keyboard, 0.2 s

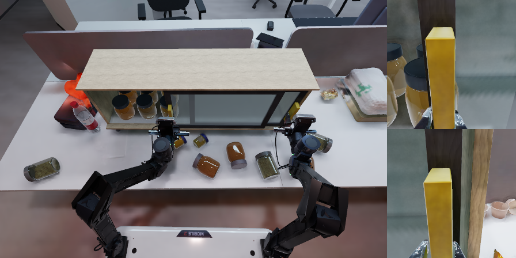R 414 676 480, 6 -1 100, 100 0 -6, 20. L -110 680 473, 5 0 100, 100 1 -5, 19. Camera 891, -1 85 52, 100 1 0

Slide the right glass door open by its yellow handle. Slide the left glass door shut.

R> a31 x1 L> a30 x1
